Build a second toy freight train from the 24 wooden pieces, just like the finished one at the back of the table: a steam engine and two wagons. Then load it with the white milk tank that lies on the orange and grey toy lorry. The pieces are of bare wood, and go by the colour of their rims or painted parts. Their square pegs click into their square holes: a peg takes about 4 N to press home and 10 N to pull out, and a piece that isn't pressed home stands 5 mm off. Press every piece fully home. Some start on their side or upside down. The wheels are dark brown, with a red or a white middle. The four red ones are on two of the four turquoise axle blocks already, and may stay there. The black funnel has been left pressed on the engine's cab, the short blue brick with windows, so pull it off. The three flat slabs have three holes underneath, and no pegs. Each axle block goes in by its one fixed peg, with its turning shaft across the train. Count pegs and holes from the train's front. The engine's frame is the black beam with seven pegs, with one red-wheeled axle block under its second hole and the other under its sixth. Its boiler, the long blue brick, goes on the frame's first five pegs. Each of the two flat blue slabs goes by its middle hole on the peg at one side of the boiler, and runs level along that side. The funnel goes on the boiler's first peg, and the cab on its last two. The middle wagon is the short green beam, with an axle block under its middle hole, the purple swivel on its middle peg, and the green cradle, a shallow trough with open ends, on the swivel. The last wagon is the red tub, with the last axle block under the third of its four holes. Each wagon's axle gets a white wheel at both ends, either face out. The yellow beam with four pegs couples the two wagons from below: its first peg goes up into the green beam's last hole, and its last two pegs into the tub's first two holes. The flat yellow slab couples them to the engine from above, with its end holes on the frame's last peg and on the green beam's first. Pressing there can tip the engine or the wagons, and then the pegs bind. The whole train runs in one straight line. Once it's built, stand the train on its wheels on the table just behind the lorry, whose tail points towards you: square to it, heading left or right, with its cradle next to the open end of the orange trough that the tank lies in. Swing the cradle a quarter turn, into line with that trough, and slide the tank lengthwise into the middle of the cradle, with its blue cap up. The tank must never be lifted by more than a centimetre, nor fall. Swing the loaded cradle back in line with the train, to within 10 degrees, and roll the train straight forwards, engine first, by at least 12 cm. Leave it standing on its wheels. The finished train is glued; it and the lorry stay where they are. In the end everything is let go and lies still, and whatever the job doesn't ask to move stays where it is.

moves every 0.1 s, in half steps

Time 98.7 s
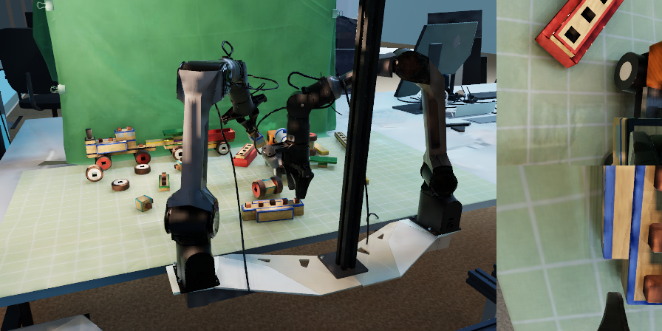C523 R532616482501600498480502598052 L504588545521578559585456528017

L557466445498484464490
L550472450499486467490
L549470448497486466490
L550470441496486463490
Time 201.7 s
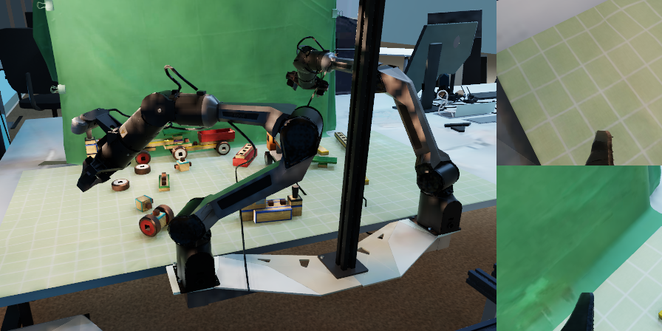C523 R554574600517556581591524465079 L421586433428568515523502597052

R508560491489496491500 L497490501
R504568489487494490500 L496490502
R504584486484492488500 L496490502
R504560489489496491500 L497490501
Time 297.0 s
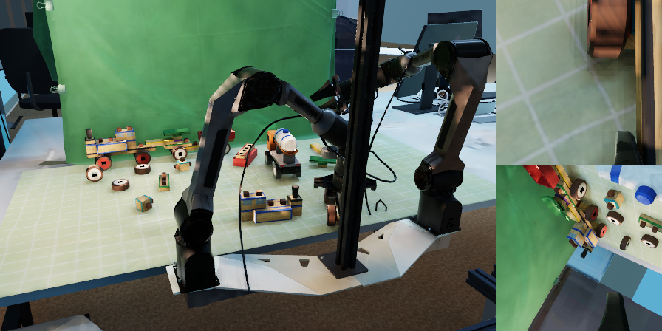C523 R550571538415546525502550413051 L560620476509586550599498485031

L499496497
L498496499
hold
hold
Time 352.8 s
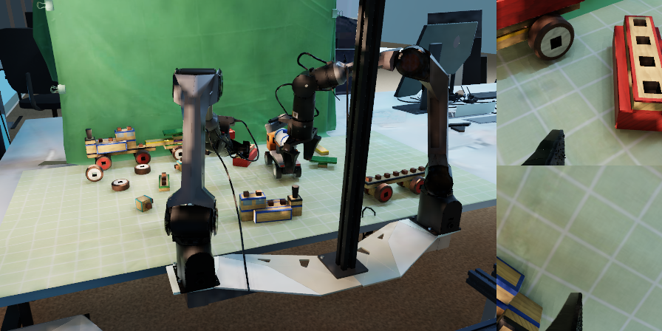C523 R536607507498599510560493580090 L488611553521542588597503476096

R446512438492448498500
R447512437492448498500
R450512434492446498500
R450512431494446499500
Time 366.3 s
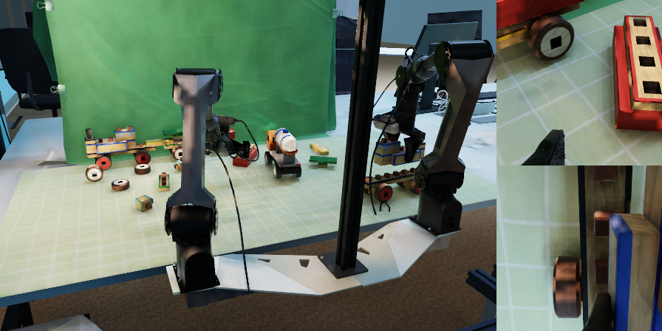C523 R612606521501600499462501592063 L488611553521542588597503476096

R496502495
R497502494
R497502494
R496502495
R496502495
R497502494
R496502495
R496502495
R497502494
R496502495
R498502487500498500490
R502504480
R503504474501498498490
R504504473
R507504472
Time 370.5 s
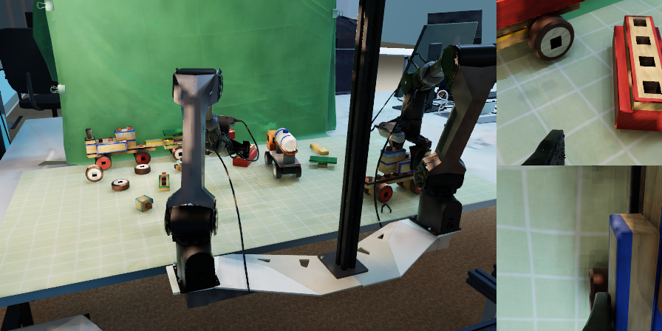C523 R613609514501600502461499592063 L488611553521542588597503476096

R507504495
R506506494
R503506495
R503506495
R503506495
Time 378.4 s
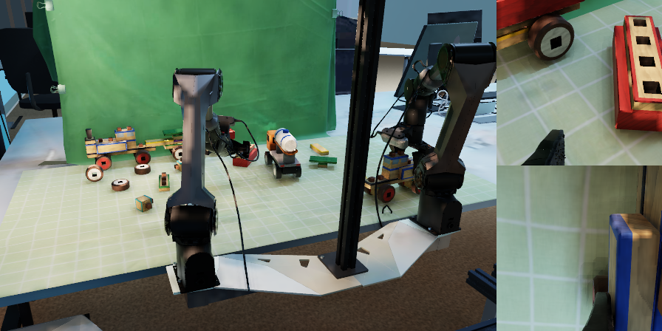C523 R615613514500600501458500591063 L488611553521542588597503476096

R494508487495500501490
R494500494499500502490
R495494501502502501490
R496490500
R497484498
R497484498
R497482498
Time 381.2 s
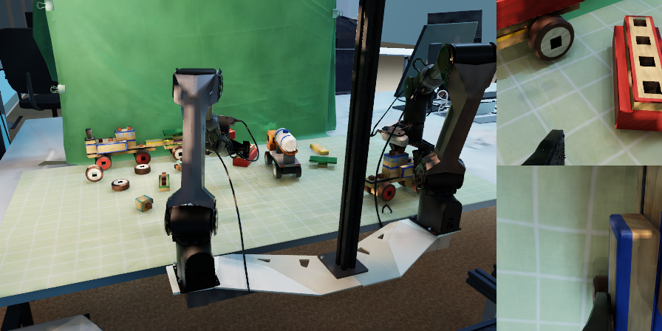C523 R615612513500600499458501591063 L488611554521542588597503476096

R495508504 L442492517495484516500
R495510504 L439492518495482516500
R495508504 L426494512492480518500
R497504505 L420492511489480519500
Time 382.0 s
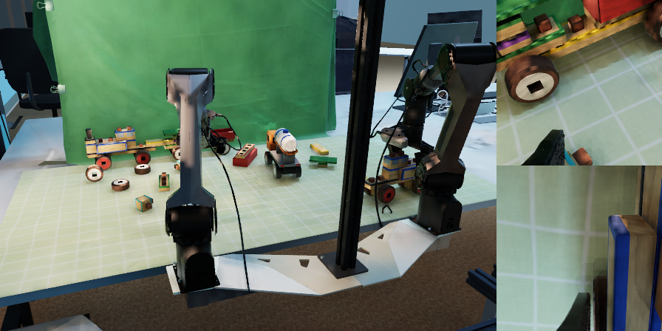C523 R615613513500600500458501591083 L463609558495555584598519493096

R496502502 L437486493480492511500
R496502502 L441482486478498510500
L434480478473500507500
L443476478475502504500
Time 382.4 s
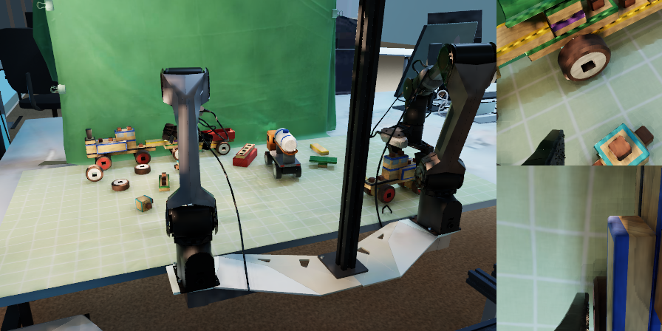C523 R615613513500600500458500591083 L452607556490565576597524493096

L457480475475512495478
L476488474474526489478
R501486498 L495502476478538482488
R501470498 L505518480483544478500
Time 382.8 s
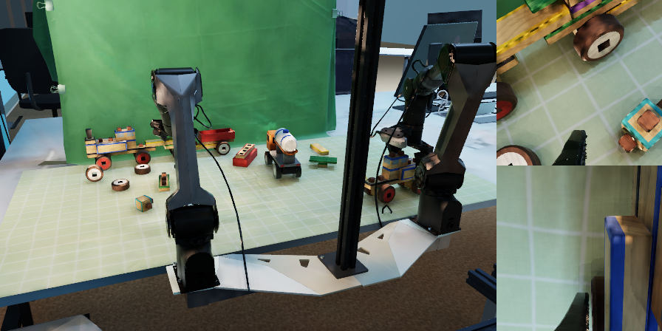C523 R615612514500600500458500591083 L446604553502573568596517479075

R502458501 L508548482488544472500
R501452498 L510564483494544471500
R500464496 L512550488497532477500
R501478494 L507542492506528478500
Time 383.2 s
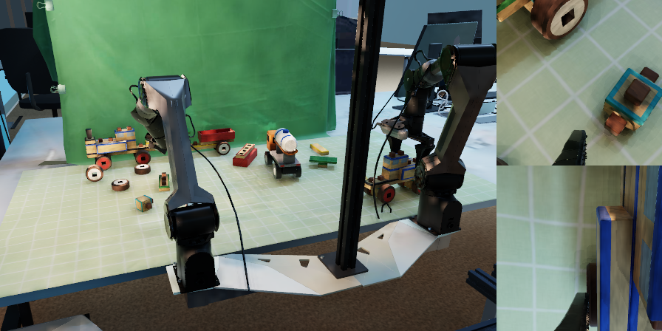C523 R614607514500600501458499591083 L445614550524574563592504461075

R502488497 L502530497511526477500
R502492497 L507524500512526479500
R501492498 L500518500517522480500
R501492498 L496510502520520482500
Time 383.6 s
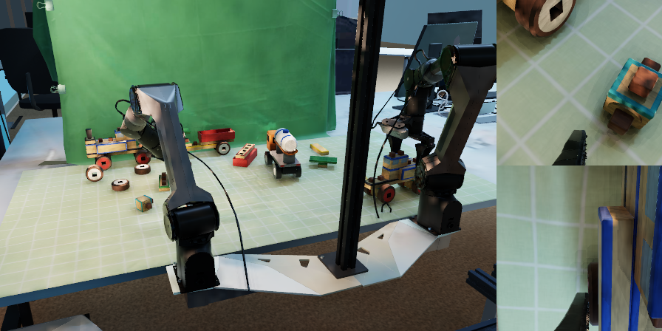C523 R614607514500600501458500591083 L443619550537567564587499451075

R501492498 L498504503523518484500
R501492498 L498500503520514486500
R501492498 L499496502519512488500
R501492498 L498492503518510489500
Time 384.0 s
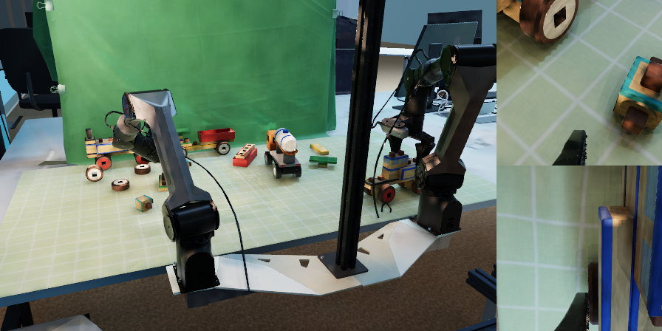C523 R614606514500600500458500591083 L441621551544558568584499446075

R501494498 L496492502519510490500
L496490502518508489500
L502490501512506491500
L506490501508504493500
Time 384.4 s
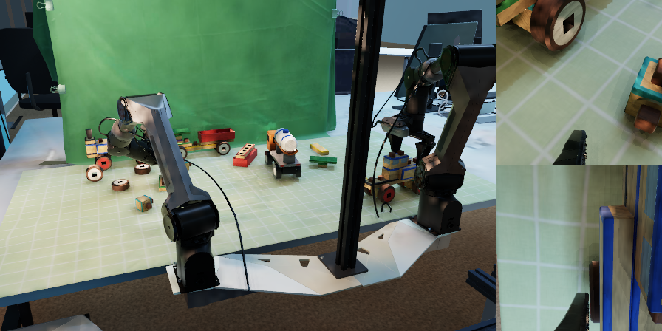C523 R614606514500600500458500591083 L439621551546553571584501445075

L511490502506504494500
L512490500503504495500
L513492498503504495500
L513492498501504494500
L513492498501506494500
L513492498501504494500
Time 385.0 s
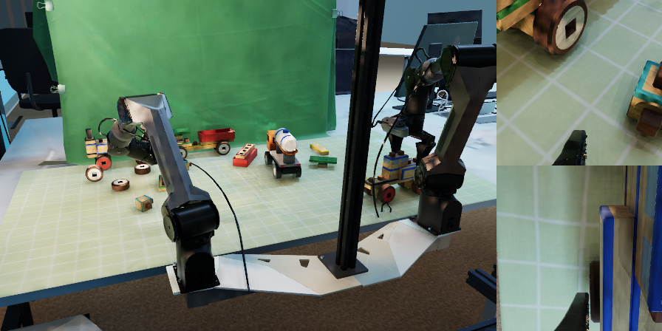C523 R614606514500600500458500591083 L439620552546552572583501445075

L513492498503506495500
L511494497503506495500
L511494497503504495500
L511492497501504494500
L511492497501504494500
L511492497501504494500
L524498510503504495500
L535504520503506495500
L537506524502504497500
L534506522
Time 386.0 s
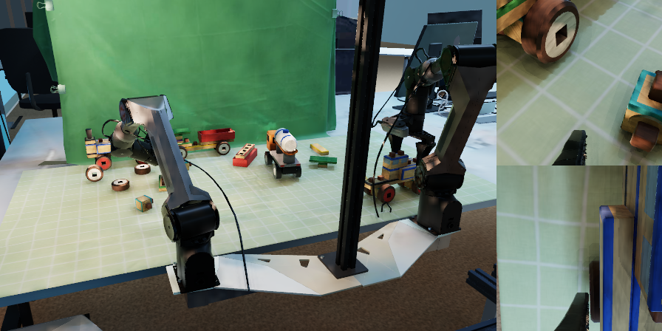C523 R614606514500600500458500591083 L442622554549551571582500443075

L526506520
L516506521
L514506520
L514506520
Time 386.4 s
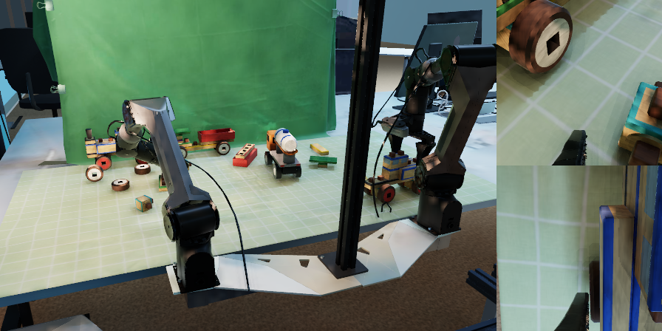C523 R614606514500600500458500591083 L444623556549551571582501443075

L514504515
L513504517
L513506517
L513504514
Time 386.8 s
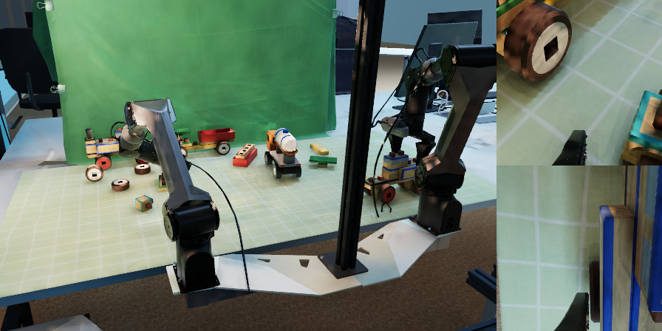C523 R614606514500600500458500591083 L446624558549551571582501443075

L508502509
L508498507
L504498505
L504498505
L504498505
L504498505
L506498506
L506498506
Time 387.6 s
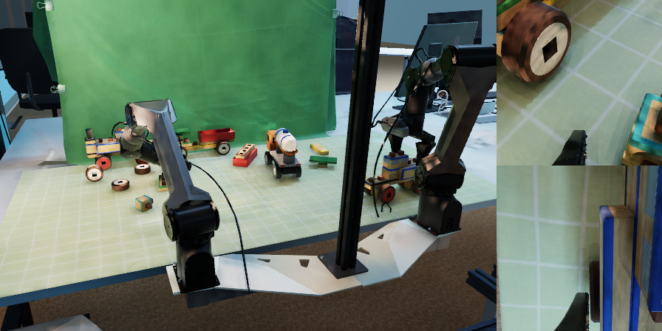C523 R614606514500600500458500591083 L446625559549551571582501443075

L504498505
L503498502
L503498502
L503498502
L503498502
L503498502
L503498502
hold
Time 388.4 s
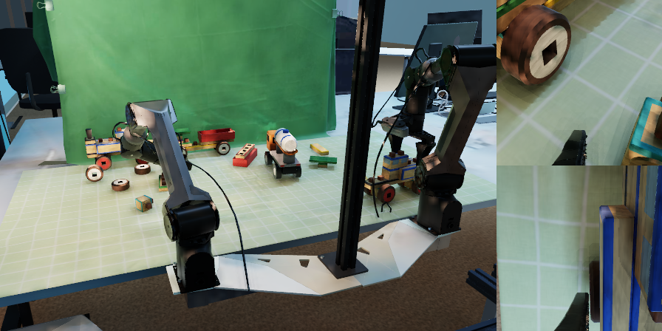C523 R614606514500600500458500591083 L446624559549550571582501443075

hold
L495502501
L489504503
L489504503
L491502499
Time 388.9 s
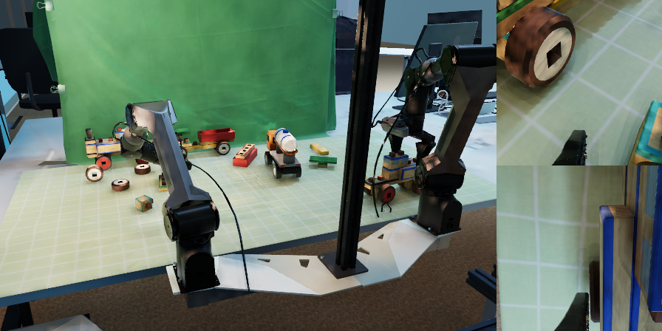C523 R614606514500600500458500591083 L446625560549550572582500443075

L495502497
L496502495500502500460
L498502496500502500460
L498502496500502500460
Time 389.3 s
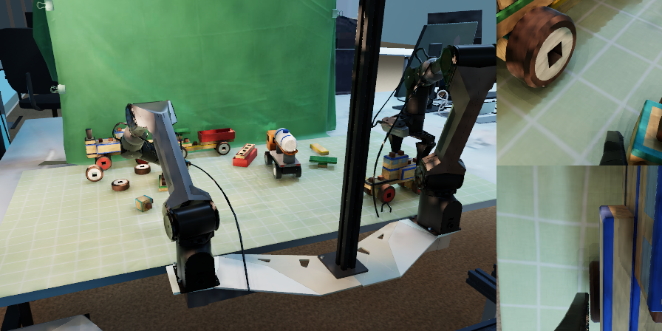C523 R614606514500600500458500591083 L446625560549550572582500443037

L498502496500502500477
L498502496500502500487
L498502496500502500487
L498502496500502500487
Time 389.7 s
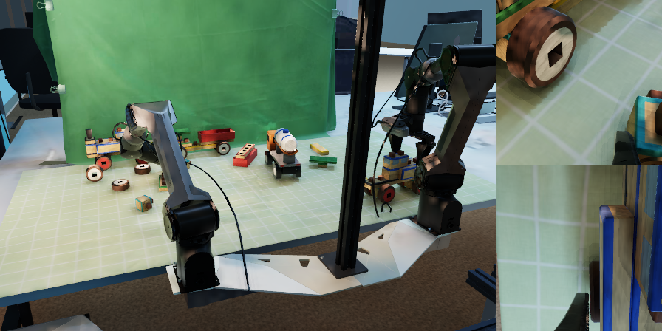C523 R614606514500600500458500591083 L446625560549550572582500443033

L498502496
L498502496
hold
hold
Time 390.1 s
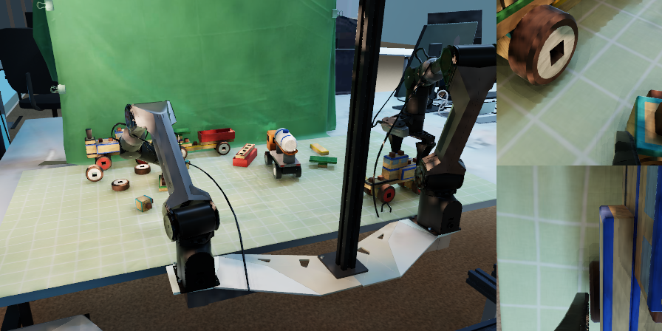C523 R614606514500600500458500591083 L446625560549549572582500443033

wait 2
L503478499
L504454498
L526434492499508506490
L548416486501516510490
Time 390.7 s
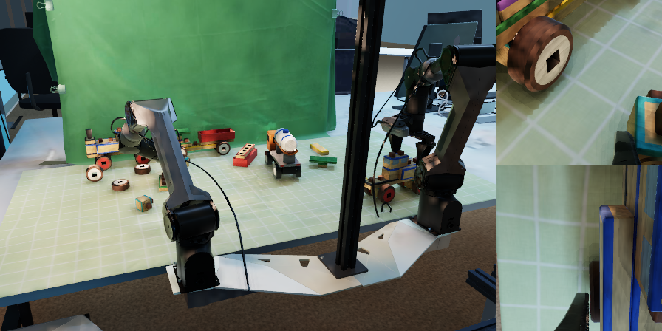C523 R614606514500600500458500591083 L446620559550552570581501442033

L572410472502528520490
L594416462502536524490
L604424449500540528490
L601432441499538530490
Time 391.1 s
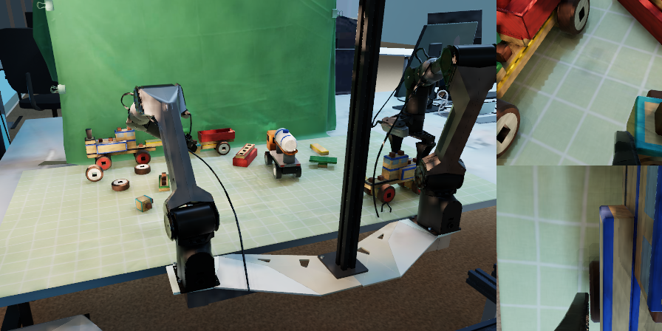C523 R614606514500600500458500591083 L458606553554558561568513427033

L593436432498536531490
L586438428499536534490
L573444427500532532490
L563450428498530531490
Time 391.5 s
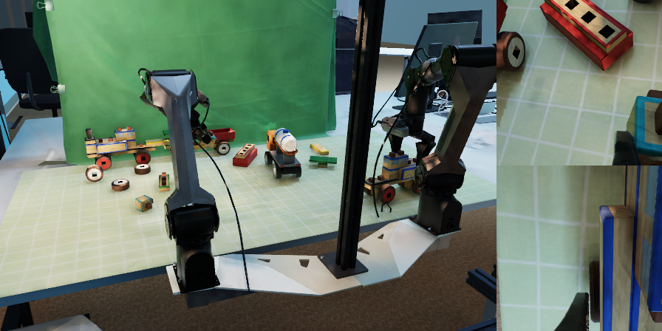C523 R614606514500600500458500591083 L471596543553568550548524416033

L548462442499522525490
L542464439499520525490
L541462434501520526490
L536466442500518523490
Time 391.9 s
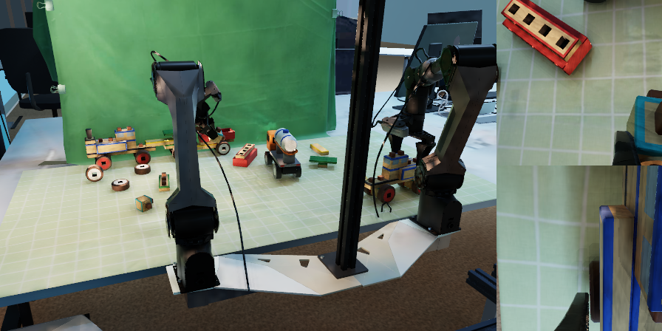C523 R614606514500600500458500591083 L477590533548576544532531411033

L532464438501518526490
L529464431502520529490
L525470438502516524490
L520474433502516529490
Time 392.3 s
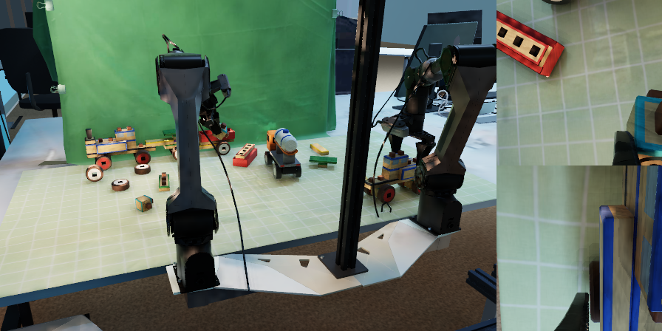C523 R614606514500600500458500591083 L480584524540583540517536408033

L516480426501518533490
L511486442501514526490
L505502440499512530490
L498518436496512535490
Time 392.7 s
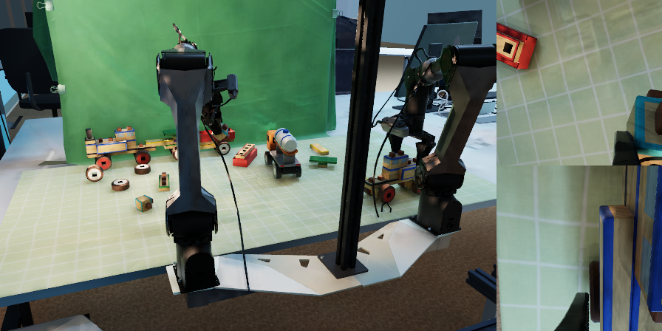C523 R614606514500600500458500591083 L482582513529589536502537407033

L492540430492516542490
L483552434491516543490
L486538460496510530490
L484538468499512530490
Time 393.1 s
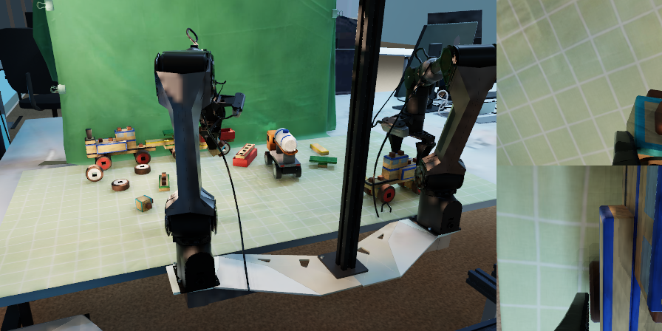C523 R614606514500600500458500591083 L479590503512596527487528405033

L482542467499514534490
L478550459497520540490
L474550457498524543490
L471544462501526542490
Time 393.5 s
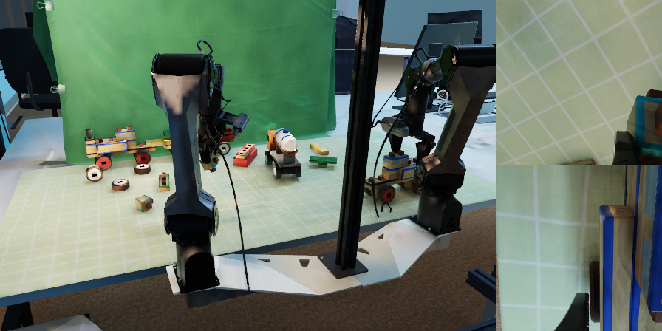C523 R614606514500600500458500591083 L475598495494597522471519406033

L472538465502528540490
L473534470505530540490
L476530474506532538490
L478526478507534536490
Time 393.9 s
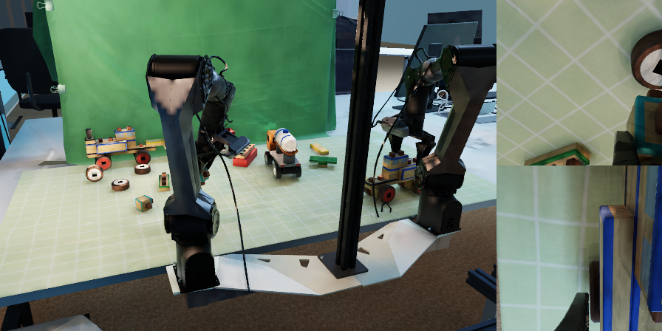C523 R614606514500600500458500591083 L470604488475594523453508412033

L479524481508536535490
L485526486506534529490
L491530492506530525490
L498522499505522515490
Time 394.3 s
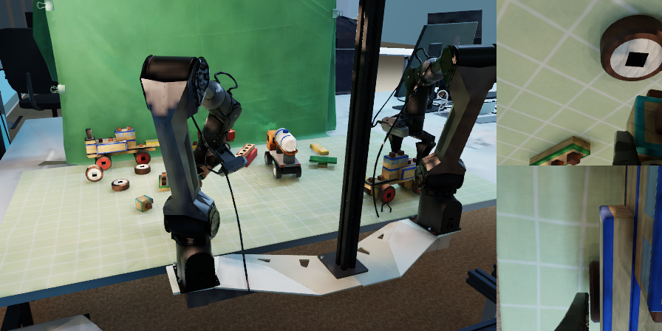C523 R614606514500600500458500591083 L467608485463589528438499421033

L502522504506514506490
L506520506506508501490
L507522504504506500490
L508524502503506499490
